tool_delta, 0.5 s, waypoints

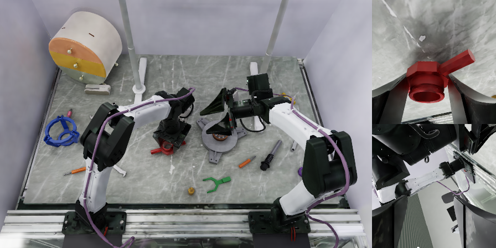R 95 744 451, -94 35 2, 32 87 -38, 69. L -32 930 451, 7 100 4, 88 -4 -47, 56. Camera 954, 3 86 51, 100 -4 0

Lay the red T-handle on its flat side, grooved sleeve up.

R500500500500500500501 L477490504505489502460
